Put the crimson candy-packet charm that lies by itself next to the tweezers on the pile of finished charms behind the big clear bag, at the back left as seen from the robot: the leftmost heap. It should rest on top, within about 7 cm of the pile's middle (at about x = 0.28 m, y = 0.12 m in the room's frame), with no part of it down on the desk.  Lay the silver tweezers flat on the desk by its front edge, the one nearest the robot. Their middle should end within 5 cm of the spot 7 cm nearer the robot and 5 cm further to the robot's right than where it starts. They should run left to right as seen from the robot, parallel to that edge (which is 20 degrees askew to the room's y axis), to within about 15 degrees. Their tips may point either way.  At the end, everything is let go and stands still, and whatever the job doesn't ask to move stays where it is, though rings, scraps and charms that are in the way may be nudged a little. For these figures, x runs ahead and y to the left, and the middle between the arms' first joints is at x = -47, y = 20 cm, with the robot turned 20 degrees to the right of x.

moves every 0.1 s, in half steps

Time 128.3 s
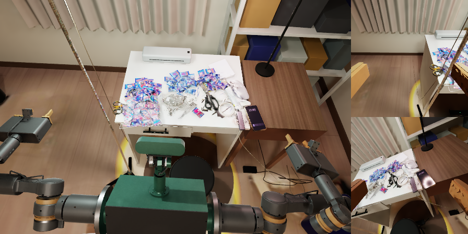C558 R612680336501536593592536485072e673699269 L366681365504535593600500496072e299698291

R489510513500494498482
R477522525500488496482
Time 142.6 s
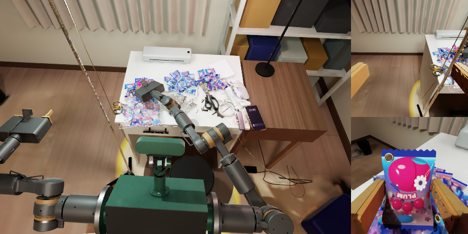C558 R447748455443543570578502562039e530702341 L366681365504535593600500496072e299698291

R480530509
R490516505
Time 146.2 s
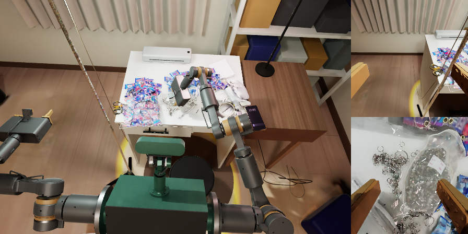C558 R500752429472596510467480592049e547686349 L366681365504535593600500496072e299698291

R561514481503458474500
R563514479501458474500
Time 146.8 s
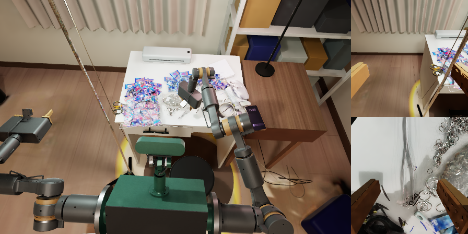C558 R518756423495600504429493570049e545680346 L366681365504535593600500496072e299698291

R504500498
hold
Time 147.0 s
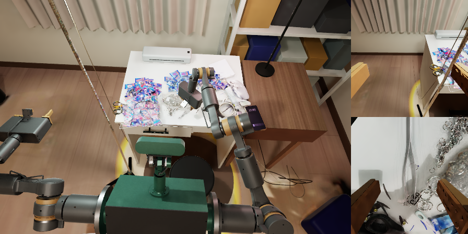C558 R518756423495600504428494569049e545680346 L366681365504535593600500496072e299698291

hold
R496518500500500500486
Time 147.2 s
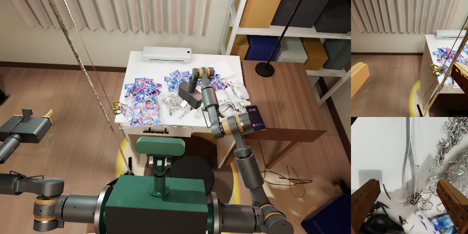C558 R518756423495600505428493569046e545680346 L366681365504535593600500496072e299698291

R494536500500500500486
R494542498498498500493
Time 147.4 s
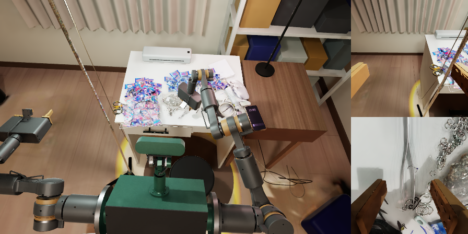C558 R517760423495600504428494569037e544681346 L366681365504535593600500496072e299698291

R492542498
R494534500
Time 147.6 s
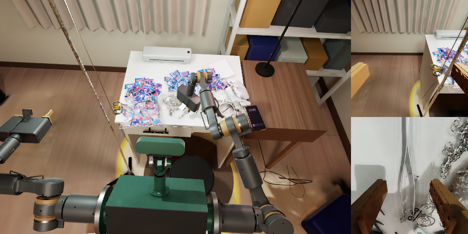C558 R516764423495600504428494569037e544684347 L366681365504535593600500496072e299698291

R498524500
R500520500
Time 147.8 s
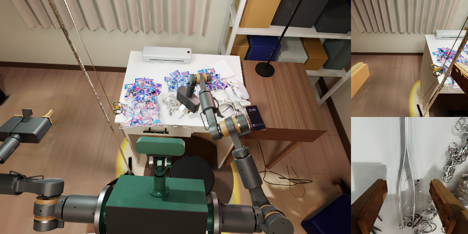C558 R516767423495600504428494569037e544685347 L366681365504535593600500496072e299698291

R498520500
R500520500
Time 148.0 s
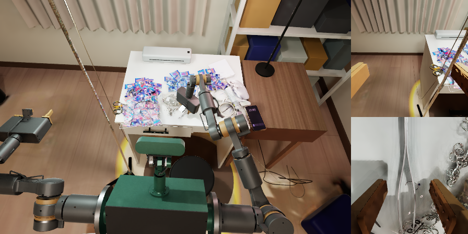C558 R516769423495600504428494569037e544686347 L366681365504535593600500496072e299698291

R500520498
R500512498
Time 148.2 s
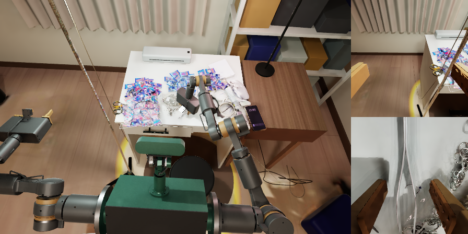C558 R516770423495600504428494569037e543686347 L366681365504535593600500496072e299698291

hold
hold
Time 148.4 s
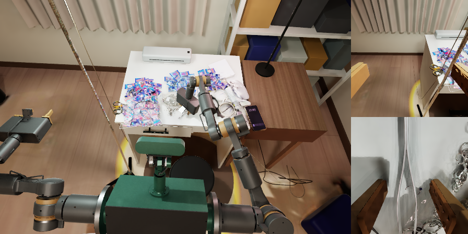C558 R516771423495600504428494569037e543686347 L366681365504535593600500496072e299698291

hold
R500500500500500500470
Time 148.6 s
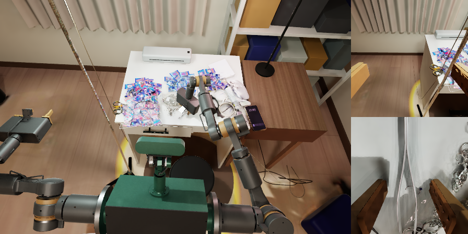C558 R516771423495600504428494569032e543686347 L366681365504535593600500496072e299698291

R500500500500500500470
R500500500500500500480
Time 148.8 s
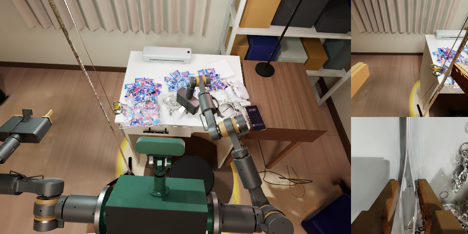C558 R516771423495600504428494569014e543686347 L366681365504535593600500496072e299698291

R500500500500500500491
R500500500500500500495
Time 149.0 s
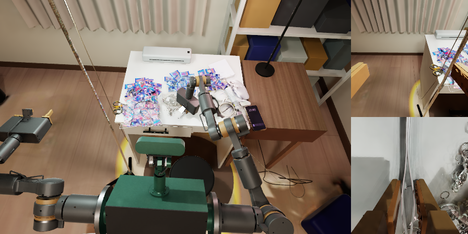C558 R516771423495600504428494569012e543686347 L366681365504535593600500496072e299698291

R500500500500500500495
hold
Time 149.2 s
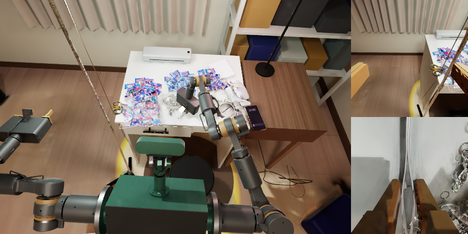C558 R516771423495600504428494569012e543686347 L366681365504535593600500496072e299698291

R500486500
R500474500
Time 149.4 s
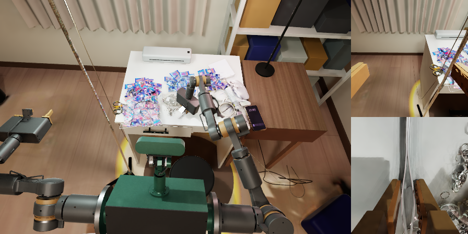C558 R516770423495600504428494569012e543686347 L366681365504535593600500496072e299698291

R500470500
R500470500
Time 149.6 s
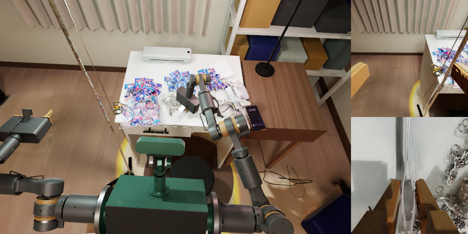C558 R516767423495600504427494568012e543685347 L366681365504535593600500496072e299698291

R500482502
R500496502
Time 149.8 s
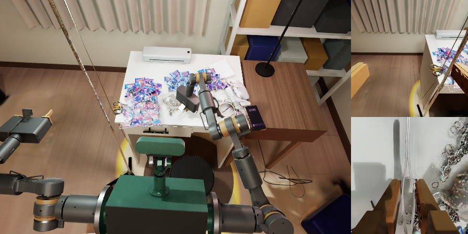C558 R515765423495600504427494568012e544684347 L366681365504535593600500496072e299698291

hold
hold
hold
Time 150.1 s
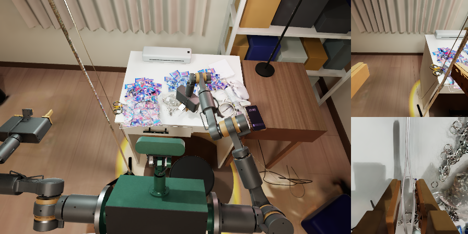C558 R515765423495600504427494568012e544684347 L366681365504535593600500496072e299698291

R511500489498520498490
R523500479498540498490
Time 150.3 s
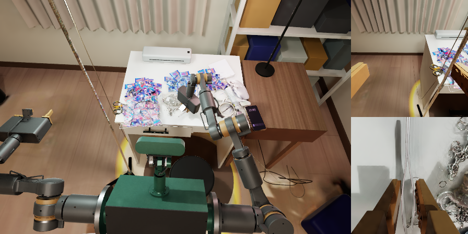C558 R518765421496600503435495576012e543682346 L366681365504535593600500496072e299698291

R527498475498548498490
R529498472496550498490
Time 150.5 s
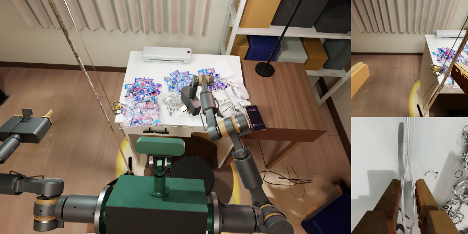C558 R520765418497600503451496587012e541677343 L366681365504535593600500496072e299698291

R529500472496550498490
R529500474496550498490
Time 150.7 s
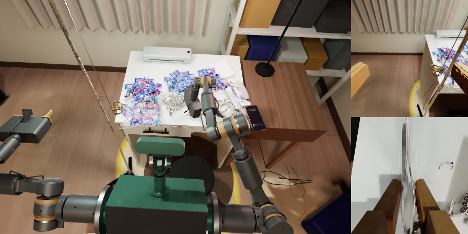C558 R523765415498600501469498595012e539675341 L366681365504535593600500496072e299698291

R523500477496550498490
R521500481498550498490
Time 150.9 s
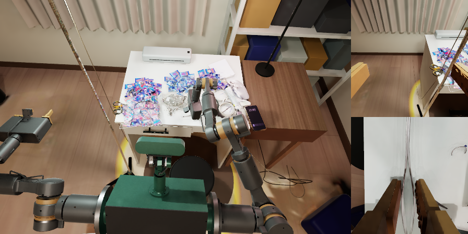C558 R526766413499600500488500599012e538673339 L366681365504535593600500496072e299698291

R517502485498538498490
R515504487498528498490
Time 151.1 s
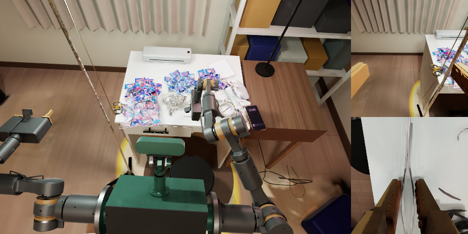C558 R527766412500600499501501600012e537672338 L366681365504535593600500496072e299698291

R511514489498516500490
R509520489
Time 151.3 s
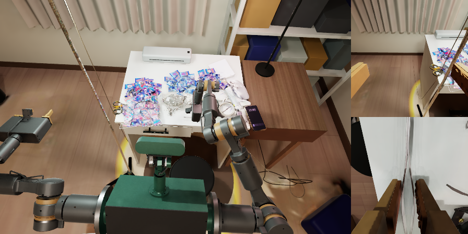C558 R529768411500600499506501600012e537672338 L366681365504535593600500496072e299698291

R508522492
R504524496
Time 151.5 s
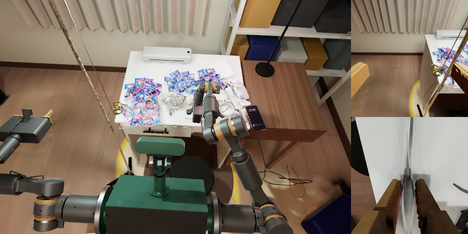C558 R530770410500600499506501600012e536672338 L366681365504535593600500496072e299698291

R500514498
R498504500
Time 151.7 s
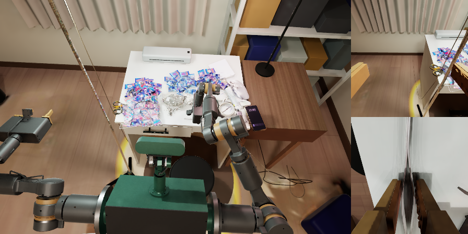C558 R530771410500600499506501600012e536673338 L366681365504535593600500496072e299698291

hold
hold
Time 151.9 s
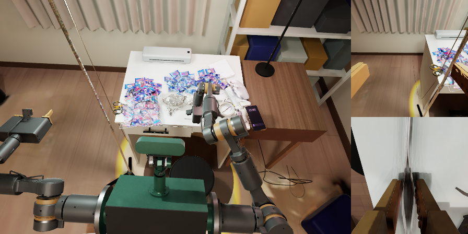C558 R529771410500600499506501600012e536673338 L366681365504535593600500496072e299698291

hold
hold
R500500500500500500525
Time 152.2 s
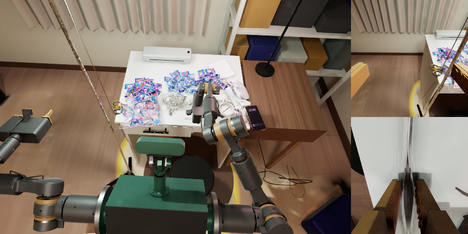C558 R529771410500600499506501600014e536673338 L366681365504535593600500496072e299698291

R500500500500500500525
R500500500500500500518
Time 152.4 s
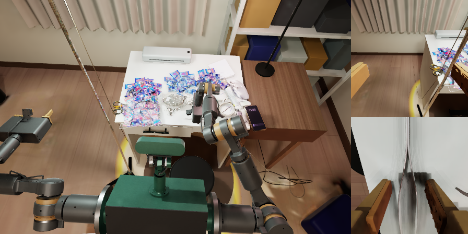C558 R529771410500600499506501600032e536673338 L366681365504535593600500496072e299698291

R502500500500500500507
hold
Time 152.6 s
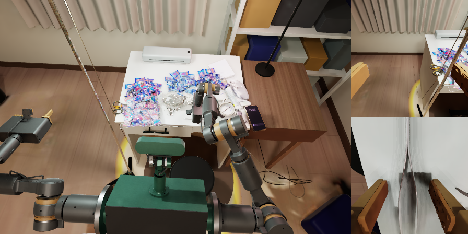C558 R529771410500600499506501600036e536673338 L366681365504535593600500496072e299698291

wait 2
R500484500
R500468498
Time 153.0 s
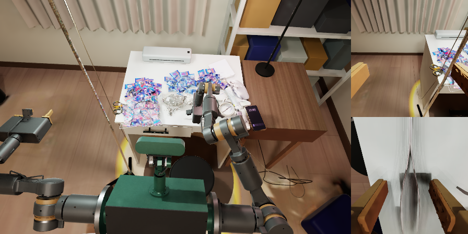C558 R529769410500600499506501600036e536672337 L366681365504535593600500496072e299698291

R498446494
R497428488
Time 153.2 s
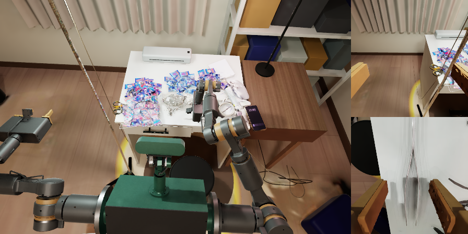C558 R529763409500600499506501600036e536669336 L366681365504535593600500496072e299698291

R499428486
R499432482
